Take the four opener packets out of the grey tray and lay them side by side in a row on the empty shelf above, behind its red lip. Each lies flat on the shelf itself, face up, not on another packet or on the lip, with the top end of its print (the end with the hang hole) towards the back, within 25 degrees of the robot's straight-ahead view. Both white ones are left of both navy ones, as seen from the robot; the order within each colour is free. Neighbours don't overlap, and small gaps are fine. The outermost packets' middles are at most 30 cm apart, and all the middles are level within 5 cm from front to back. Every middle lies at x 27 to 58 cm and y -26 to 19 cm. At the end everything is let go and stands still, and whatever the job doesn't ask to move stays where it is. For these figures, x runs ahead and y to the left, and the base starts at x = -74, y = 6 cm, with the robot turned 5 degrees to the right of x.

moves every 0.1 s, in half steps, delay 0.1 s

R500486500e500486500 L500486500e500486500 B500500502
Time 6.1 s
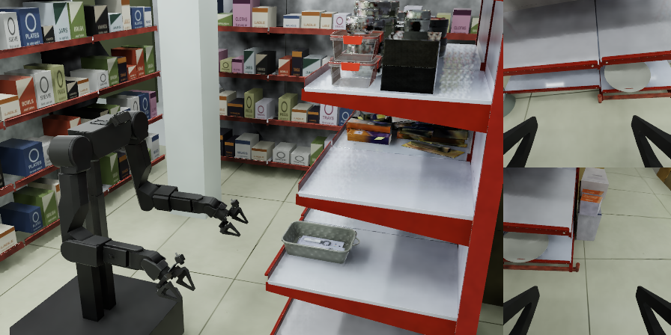C520 R443763649575554462464485408099e332738686 L491763778581555480468515406099e383737823

R497472499e498472501 L500474504e499472503
R497458499e498458501 L500462504e499458503
R499448498e500448500 L500450504e499448503
R499440496e500438500 L500442504e499438503
R497432497e500430500 L500432504e499430503
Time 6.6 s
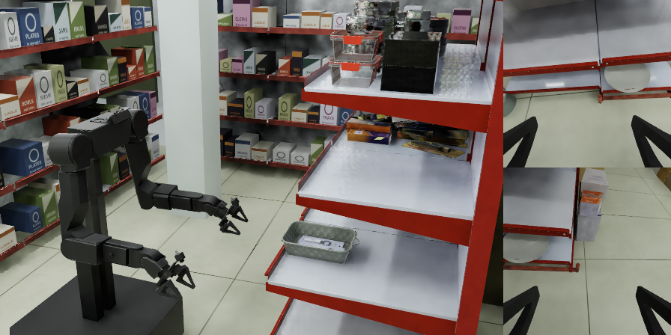C520 R443761649575554462464485408099e332736686 L491761778581555481468515406099e383735823

R497426497e498424501 L501424502e498424501
R502416499e501416502 L502418499e500416500
R501414497e501408502 L503420501e497408499
R501416497e499400503 L504418505e497400499
R500414496e499392503 L505418507e497392499
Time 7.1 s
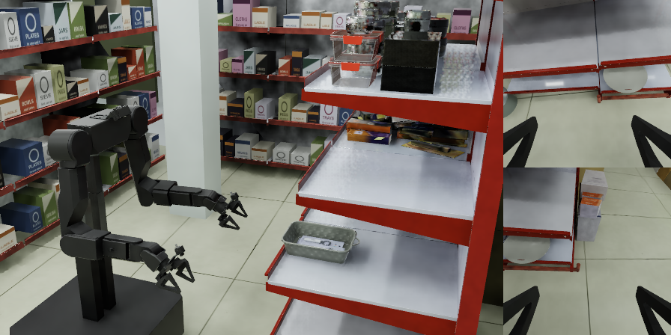C520 R443754650574555462464486408099e332732686 L490754777581556480467514407099e383732823

R500414496e500384504 L505416507e497384499
R500414496e500378506 L504416505e496376495
R502412495e501370508 L506414504e495370493
R502426495e500376513 L506428504e494376489
R502438495e501384515 L508442504e491384488
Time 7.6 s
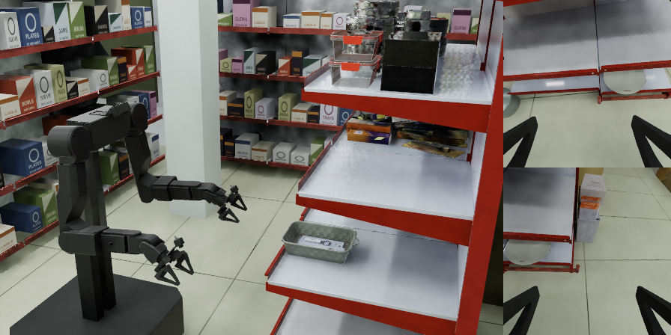C520 R443746650574555462464485408099e331728685 L490746777581556481468514406099e384727824

R502436495e502376516 L507440506e491376486
R500442496e502382516 L505444507e491382486
R500434494e502374516 L505434507e491374486
R500440496e502380516 L504442505e491380486
R502432493e502372516 L507436506e491372488
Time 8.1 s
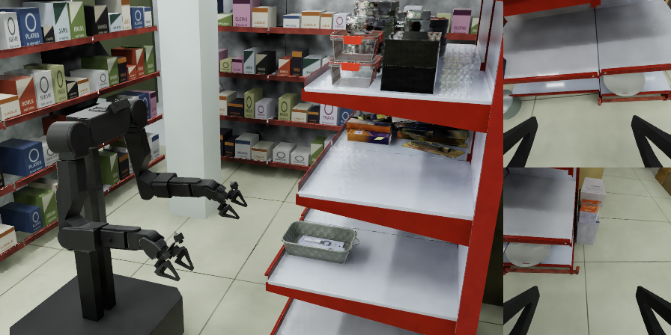C520 R443742650575555462464485408099e331724685 L490741777581556480468514407099e384724825

R502438495e502378516 L505442507e491378488
R502442495e502384516 L507446506e491384486
R500436496e502376516 L505440507e491376486
R500442496e502382516 L505444507e491382486
R502434495e502374516 L504436505e491374486
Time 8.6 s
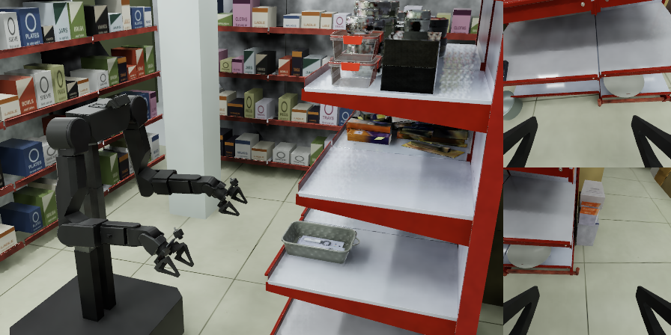C520 R443738650575555462464485408099e331720685 L490737777581555480468514407099e384720825

R500440494e502380516 L505444507e491380488
R502432495e502372516 L507436506e491372486
R500438496e502378516 L505442507e491378486
R502442495e502384516 L507446506e491384486
R502436495e502376516 L505440507e491376486
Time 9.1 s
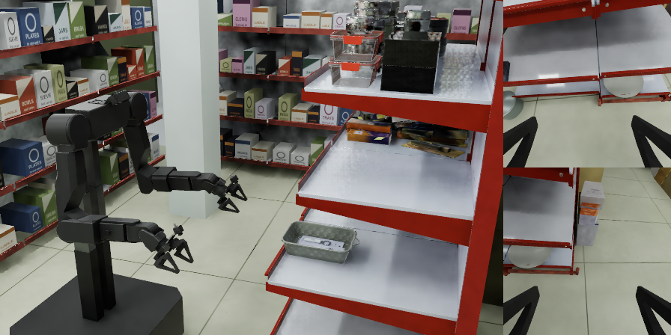C520 R443735650575555462464485408099e331716685 L490734777581555480468514407099e384716825

R500444496e502382516 L505444507e491382488
R500434496e502374516 L505436507e491374488
R500440496e502380516 L505444507e491380488
R502432495e502372516 L507436506e491372488
R500438494e502378516 L505442507e491378486
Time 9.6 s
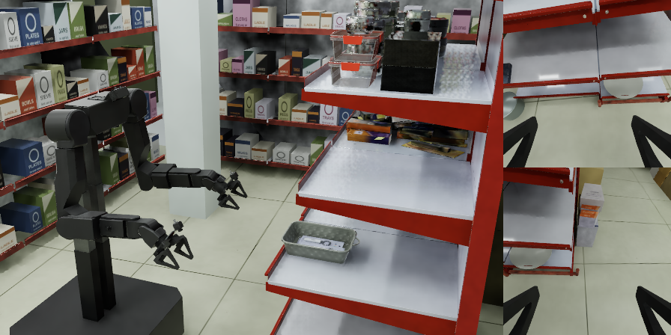C520 R443731650575555462464485408099e331713685 L490730777581556480468514407099e384712825

R502444495e502384516 L507448506e491384486
R502436493e502376516 L505440507e491376486
R500444496e502382516 L504444505e491382488
R500434494e502374516 L504436505e491374486
R500440496e502380516 L505444507e491380488
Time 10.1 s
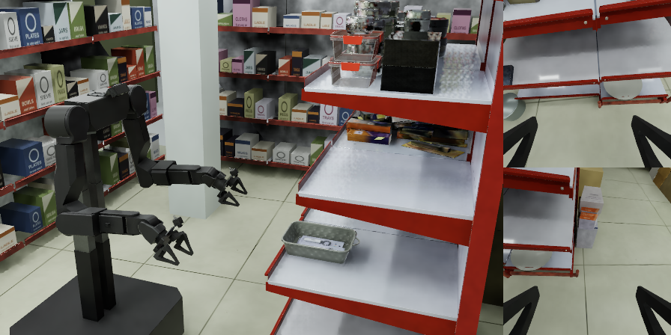C520 R443727650575555462464485408099e331709685 L490726777581555480468514407099e384709825

R502432493e502372516 L505436507e491372488
R500438494e502378516 L505442507e491378486
R502444493e502384516 L507448506e491384486
R502436495e502376516 L505440507e491376486
R500444496e502382516 L504444505e491382486
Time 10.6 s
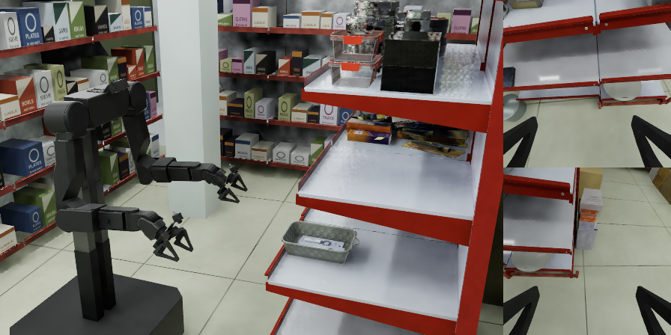C520 R443723650575554462464485408099e331705685 L490722777581555480468514407099e384705825

R500434494e502374516 L504436505e491374488
R500442494e502380516 L505444507e491380486
R502432493e502372516 L507436506e491372486
R500440494e502378516 L505442507e491378486
R502444493e502384516 L507448506e491384486
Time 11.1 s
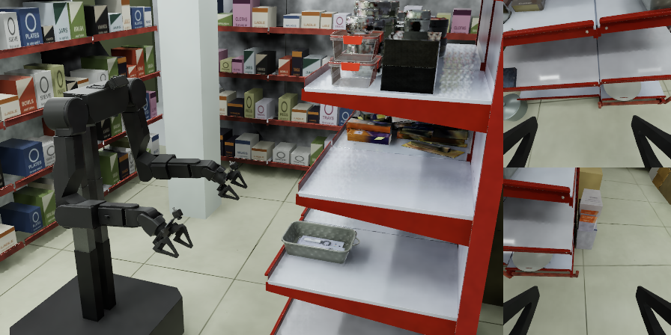C520 R443720650575555462464485408099e331701685 L490719777581556480468514407099e384701825

R502436493e502376516 L505440507e491376486
R500444496e502382516 L505444507e491382488
R502438495e504378516 L504440505e491378486
R500446496e502384516 L505448507e491384486
R500450494e502390516 L505452507e491390488
